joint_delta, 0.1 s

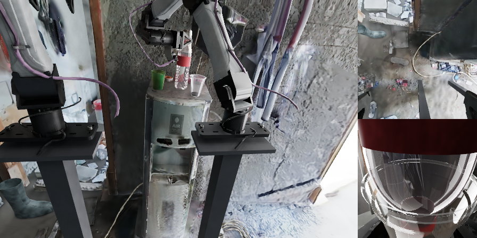R joints 29 127 102 -53 87 -102, 468 -163 225, 49 -87 -4, 87 49 -2, 55. L joints 14 76 90 -79 6 10, 276 278 305, 45 0 -89, 3 -100 1, 90. Camera -415 -1 286, 88 -16 -46, -14 -99 7

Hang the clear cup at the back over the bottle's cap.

R499491495498504499499
